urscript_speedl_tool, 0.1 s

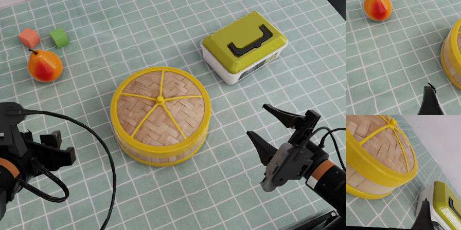R 167 613 331, -60 20 77, 42 -74 52, 55. L -208 533 259, 5 68 73, 100 -8 0, 41. Camera 772, 0 87 49, 100 0 0

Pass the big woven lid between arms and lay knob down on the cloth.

speedl(in_tool([0.035, -0.005, 0.026, 0.00, 0.14, -0.43]), a=5) # right
rq_move(118) # right
speedl(in_tool([0.050, 0.079, 0.093, -0.09, -0.14, 0.20]), a=5) # left
rq_move(153) # left
